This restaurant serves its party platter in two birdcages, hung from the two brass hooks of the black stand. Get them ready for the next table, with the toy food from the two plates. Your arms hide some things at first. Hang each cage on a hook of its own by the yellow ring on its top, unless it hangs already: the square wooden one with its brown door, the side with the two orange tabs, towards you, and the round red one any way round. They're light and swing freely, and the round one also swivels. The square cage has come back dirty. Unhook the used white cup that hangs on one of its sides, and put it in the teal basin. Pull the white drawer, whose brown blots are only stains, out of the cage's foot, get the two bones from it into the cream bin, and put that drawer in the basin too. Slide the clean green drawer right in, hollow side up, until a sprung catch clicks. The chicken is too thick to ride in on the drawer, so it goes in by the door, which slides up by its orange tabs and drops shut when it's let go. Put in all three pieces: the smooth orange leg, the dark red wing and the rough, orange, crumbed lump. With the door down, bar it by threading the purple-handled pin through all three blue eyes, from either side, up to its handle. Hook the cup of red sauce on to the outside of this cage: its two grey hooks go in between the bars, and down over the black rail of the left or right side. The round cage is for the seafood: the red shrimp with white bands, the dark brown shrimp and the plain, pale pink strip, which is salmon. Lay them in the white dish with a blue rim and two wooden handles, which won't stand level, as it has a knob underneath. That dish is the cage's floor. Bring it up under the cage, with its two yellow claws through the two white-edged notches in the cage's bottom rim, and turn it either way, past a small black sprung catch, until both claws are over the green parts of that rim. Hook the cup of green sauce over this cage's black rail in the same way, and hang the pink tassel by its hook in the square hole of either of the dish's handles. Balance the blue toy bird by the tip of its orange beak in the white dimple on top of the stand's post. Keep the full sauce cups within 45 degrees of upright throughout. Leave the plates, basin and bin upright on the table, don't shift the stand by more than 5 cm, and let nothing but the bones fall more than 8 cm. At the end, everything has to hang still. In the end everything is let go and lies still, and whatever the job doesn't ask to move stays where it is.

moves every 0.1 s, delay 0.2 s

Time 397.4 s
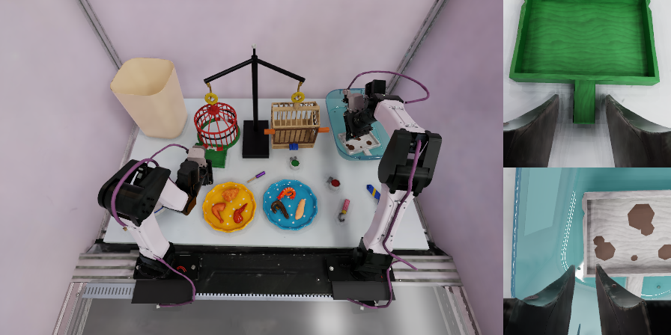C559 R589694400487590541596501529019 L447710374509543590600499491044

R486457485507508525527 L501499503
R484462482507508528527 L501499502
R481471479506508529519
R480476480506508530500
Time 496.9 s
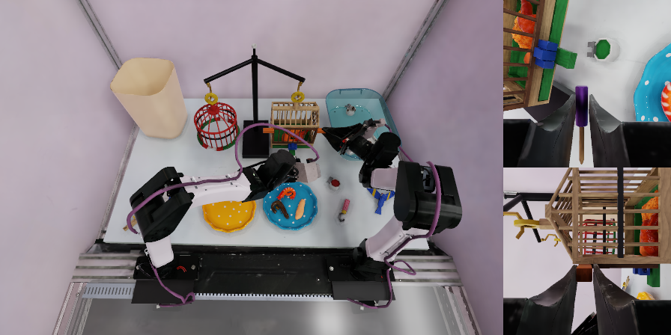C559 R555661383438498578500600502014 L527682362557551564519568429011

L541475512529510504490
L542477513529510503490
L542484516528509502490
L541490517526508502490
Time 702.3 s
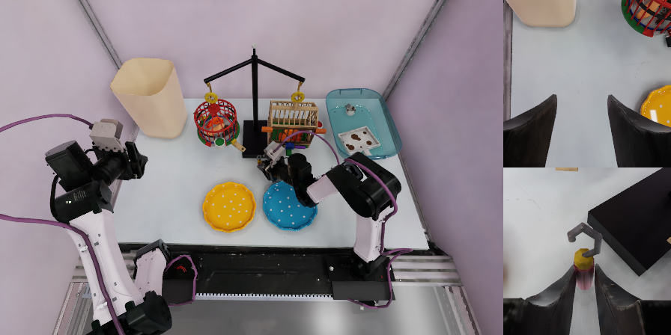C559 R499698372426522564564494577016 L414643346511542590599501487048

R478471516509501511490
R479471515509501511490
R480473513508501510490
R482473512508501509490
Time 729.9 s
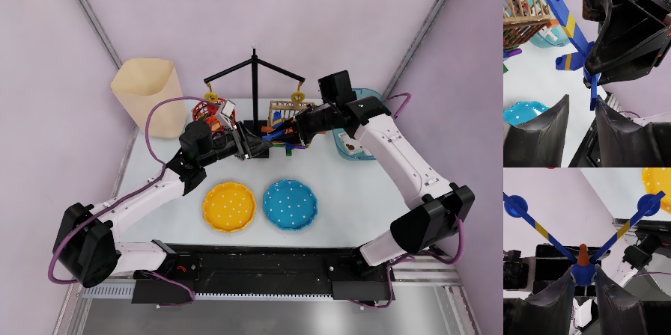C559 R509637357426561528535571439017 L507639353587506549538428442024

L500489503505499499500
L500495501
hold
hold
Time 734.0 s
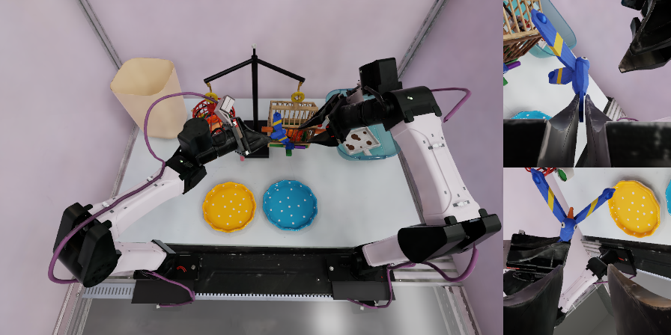C559 R532629352438568540555573460042 L508635354587502550537431438004

R544511495519496476500 L496497503498500498497
R544516496518496476500 L492494505495500496497
R543518498517496476500 L483488514492498493497
R543518501518496476500 L476482523489495491497
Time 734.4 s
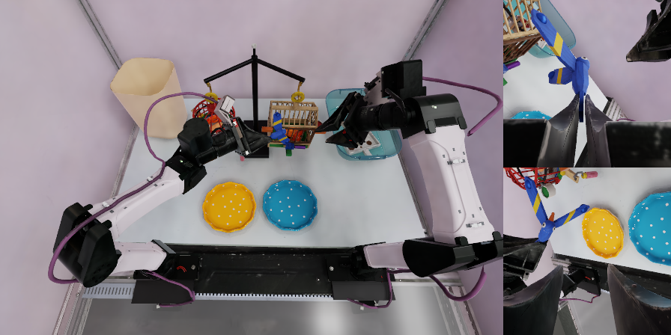C559 R543628351450569552570568478042 L508635354587502549536430438004

R539515503517496478500 L473476529488493490497
R535512504516496480500 L474475530487492489497
R531510504515496482500 L476478529486493490497
R529510505514496483500 L478480530484493490497
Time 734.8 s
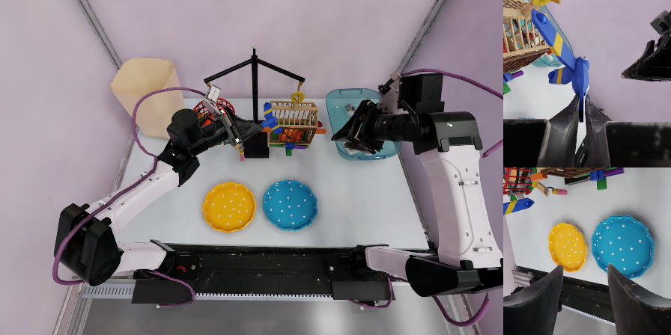C559 R554631348461568562582556491042 L500628362584498555533423446004

R529511504513497483500 L480481531483493490497
R529510505514497483500 L482479531482492490497
R529510505514497484500 L484478531482492490497
R529509505514497484500 L484477531482492490497
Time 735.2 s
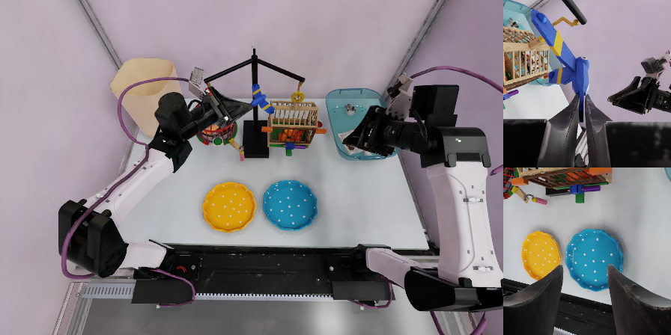C559 R562632348467564570590544502042 L494619372578494562528415456004

R527508505514496484500 L483478533481491490497
R525508505514495485500 L483481536481491490497
R524509504514494485500 L484482538480491489497
R523508504514494486500 L485485538481491489497
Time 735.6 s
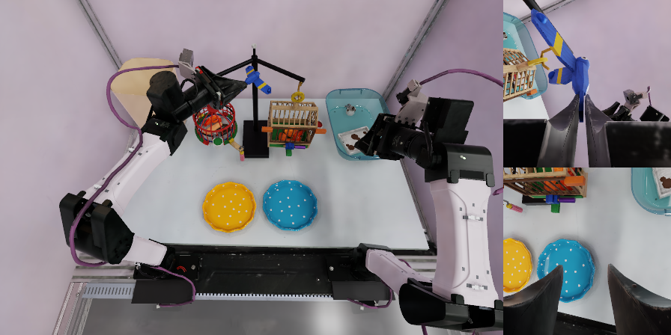C559 R570634347475558578595530508042 L490608381574493567520408468004

R524510503514495486500 L488489541481492489497
R523511503513495487500 L490493540482493490497
R521512503511496488500 L492496539483494491497
R514509504508495491500 L493502528486495494497
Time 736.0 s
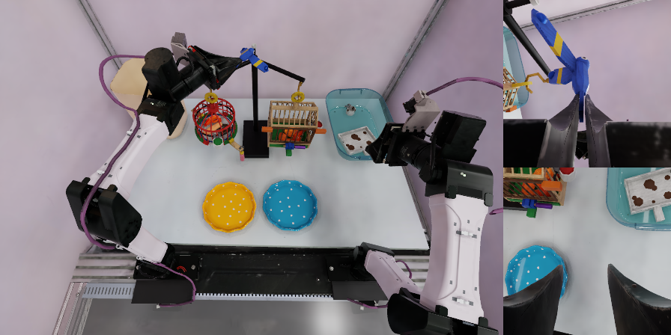C559 R578636346481551584598516513042 L487599392569493572511403480004

R511509505507496493500 L495505523488495496497
R510510504505497495500 L496505520490496497497
R511512503504498496500 L497503520492496497497
R510512503503499497500 L498505519492497497497
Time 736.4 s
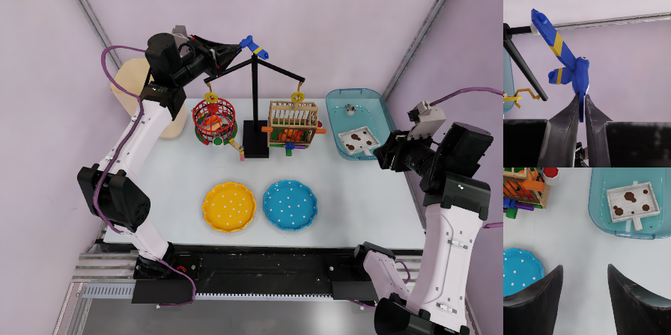C559 R583637345484545588599505515042 L487597401567495574504401490004

R507510503503499498500 L497508517492497498497
R505510503 L496507513493497499497
R505510503 L497506511495497499497
R506511502501499500500 L498506510495497499497
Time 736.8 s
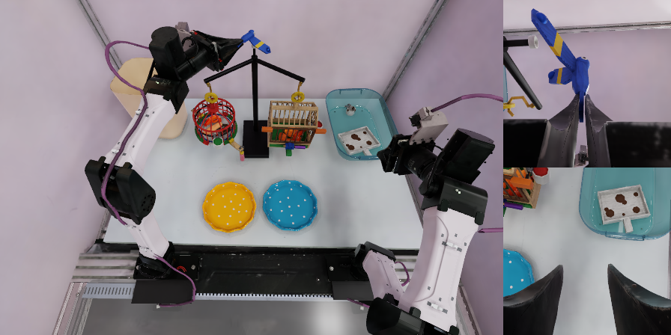C559 R586639345487543589599501515042 L488596405567496575501400494004

R505512502500500500500 L500506511496497499497
R504513502 L501506511496498500497
R503511502 L500506508496498500497
R502509502 L499505505496498501497
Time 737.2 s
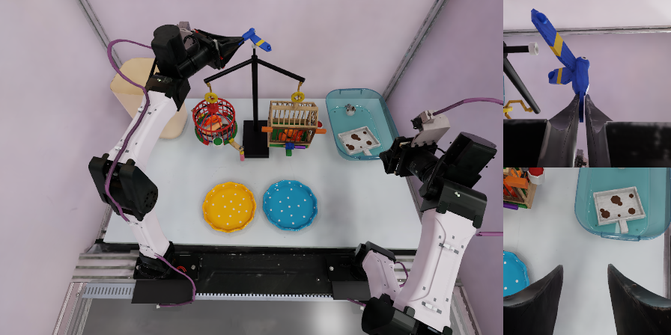C559 R588640344488542590599499514042 L489597408566496575500400495004

R501509502 L498505502496498501497
R500509503 L498505502497498501497
R500509503 L497506502497498501497
R500509503 L497506503497498501497
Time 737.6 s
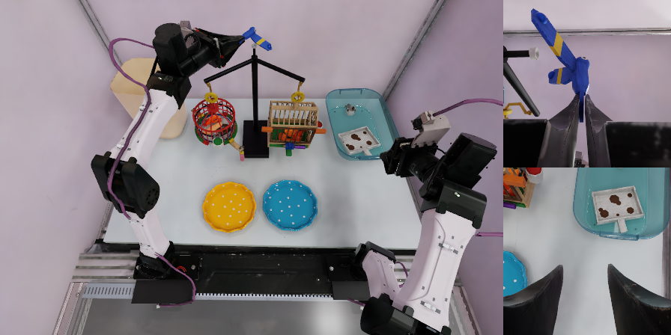C559 R588640344488541590599498514042 L489597409566496575499400496004

R500508502 L498506502497498501497
R501504502 L499504501
R501501502 L500502501
L499500500
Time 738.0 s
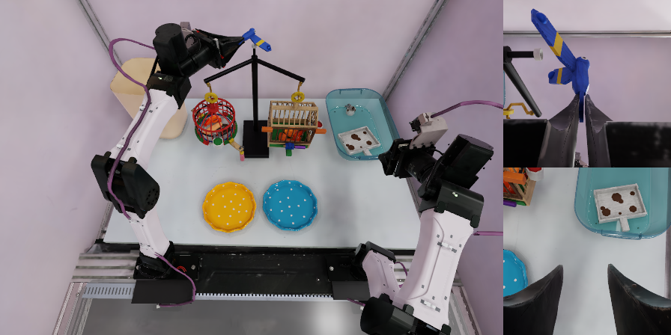C559 R588642345487542590599499514042 L489598409565498576500400498004

hold
L500498499
L500498499
L500498499
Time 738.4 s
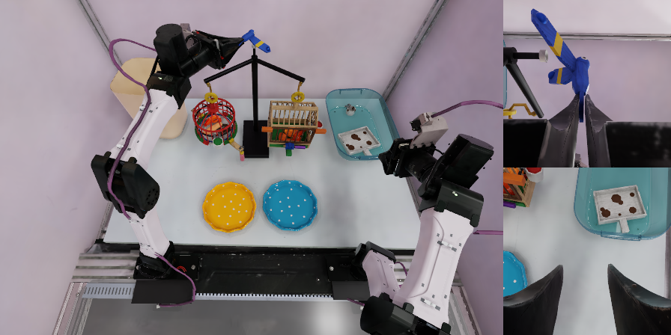C559 R588642345487542590599499515042 L488599410564500576500400500004

L500498499
L501498499
L500498499
L500498499
L500499499
L500500499
L500504500
L500507501
L498511503
L497513504
L497510503
L497507502
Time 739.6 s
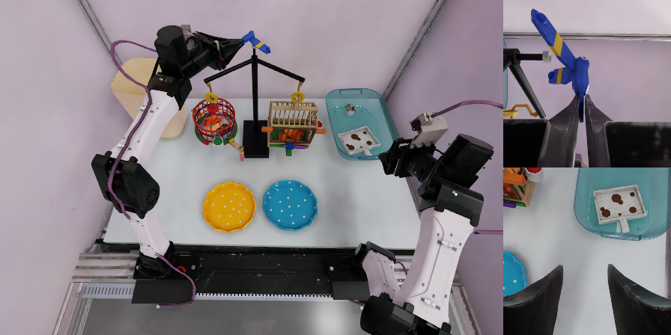C559 R588642345487542590599500515042 L488600410564500576500400500004

L497506501
L497506501501499500497
L497505501
L497504500
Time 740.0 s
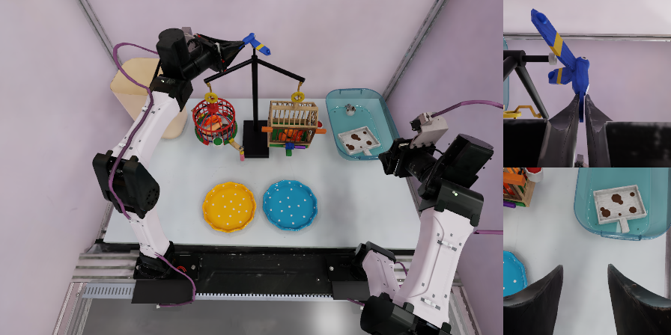C559 R588642345487542590599500515042 L489602410564500576500400499004

L497503500
L497505500
L497505499
L497503499
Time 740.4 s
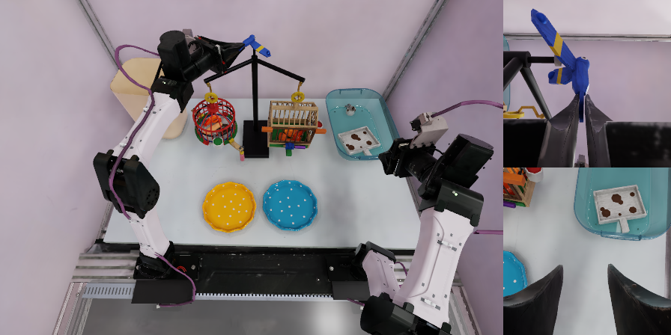C559 R588642345487542590599500515042 L489603411564500576500400500004

L497503498
L497504498
L497505498
L497505497
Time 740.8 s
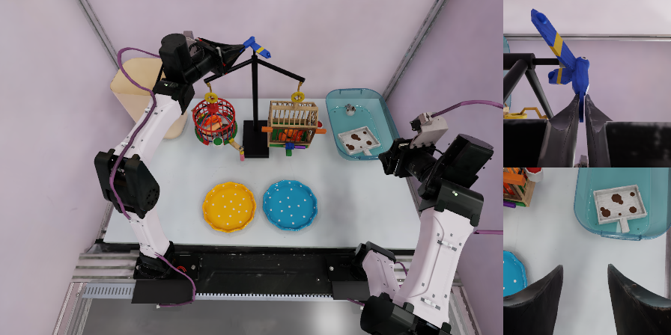C559 R588642345487542590599500515042 L489604411564498576500400498004

L497504497
L497504497
L497504497
L497504497
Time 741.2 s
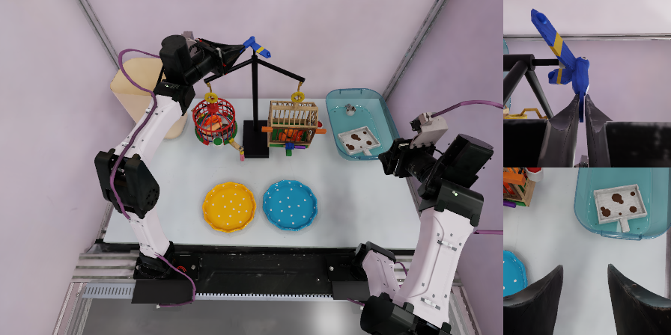C559 R588642345487542590599500515042 L489605411564497576499400497004

L497504498
L497504499
L498503499
L498503500
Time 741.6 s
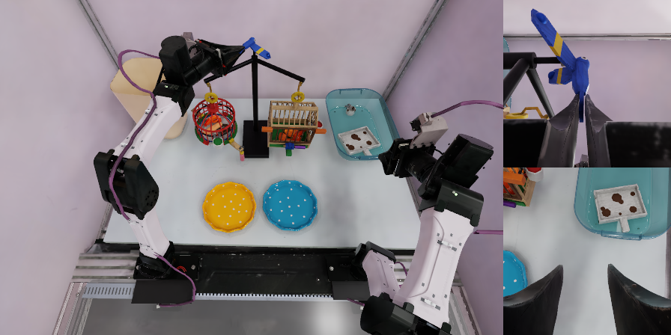C559 R588642345487542590599500515042 L489605411564498576500400497004

L498502500
L498502501
L499502501
L499502501
L499502500
L499502500
L499502501
L499503501
L499503501
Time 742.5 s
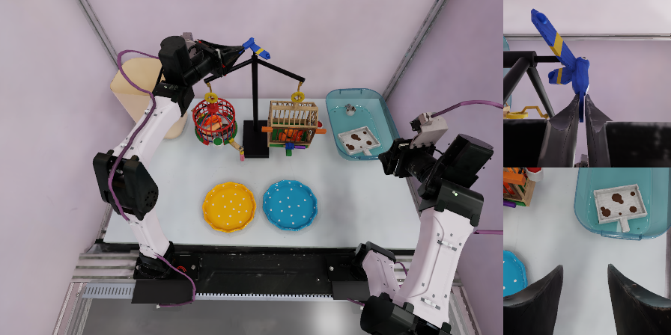C559 R588642345487542590599500515042 L488605410564498577500400498004

L499503501
L499503501499500500521
L499503501499500500521
L500501501500500500519
L504494499503501499500
L507491497505502499500
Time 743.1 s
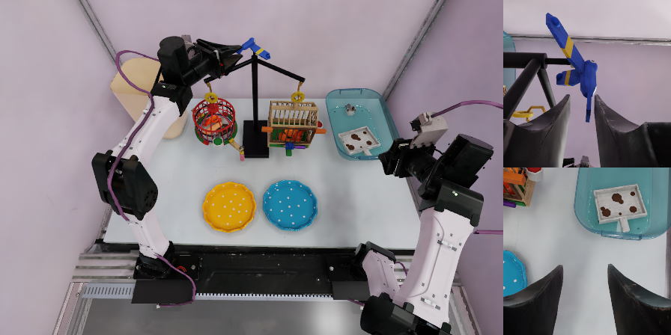C559 R588642345487542590599500515042 L486608411563502577501400502022

L507491498505501498500
L505491499504501498500
L504492499504501499500
L504495499
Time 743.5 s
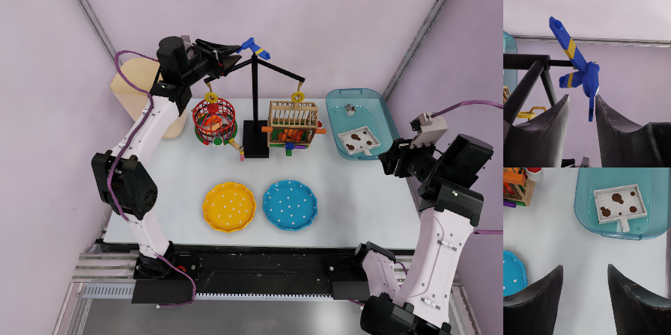C559 R588642345487542590599500515042 L486607411563502578501400501024

L503497499
L502499500
L500497498
L498496496501500499500
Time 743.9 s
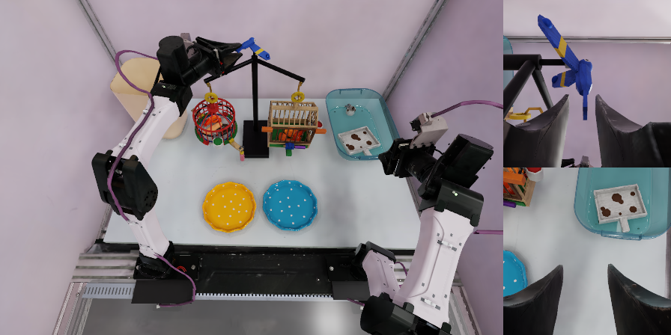C559 R588642345487542590599500515042 L487606411563499577500400499024

L496495493
L494494491
L491495487
L489492484
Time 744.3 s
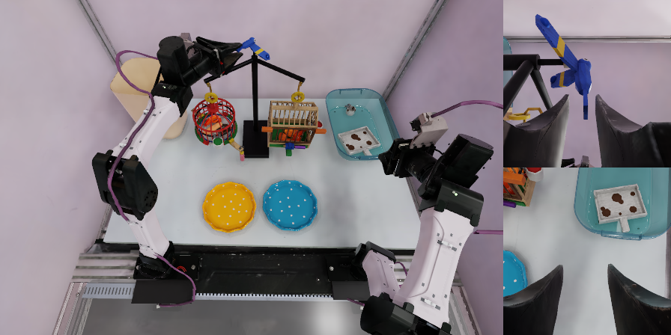C559 R588642345487542590599500515042 L487606411563499577500400498024

L487492482
L487492482
L486496483501501501500
L484499484
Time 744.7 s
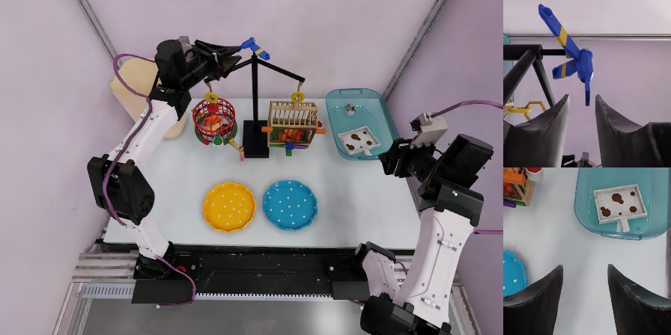C559 R588642345487542590599500515042 L486606407564499577500400498024

L484503483500501504500
L484506482500501507500
L481507478501501512500
L477511475500501516500
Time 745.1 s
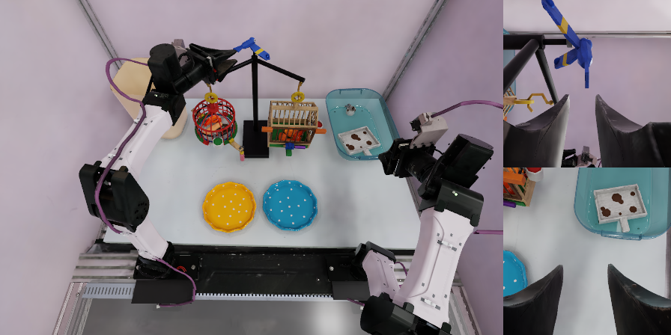C559 R588642345487542590599500515042 L483606403564499577501400497024

L472516471501501521500
L468521468501501524500
L465526466501500526500
L464530465501500527500
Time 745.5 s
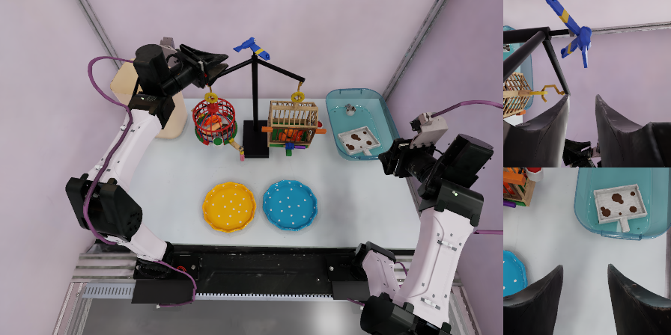C559 R588642345487542590599500515042 L476605397563503577514401492024

L474527473499501521500
L474529474499501522500
L472532474499500523500
L475531478497500519500
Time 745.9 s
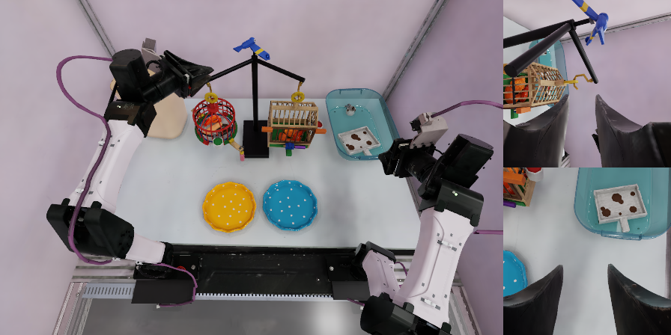C559 R588642345487542590599500515042 L467607388560511579536408487024

L471530474498499520500
L470528472500500521500
L475528476499500518500
L472529475499499520500
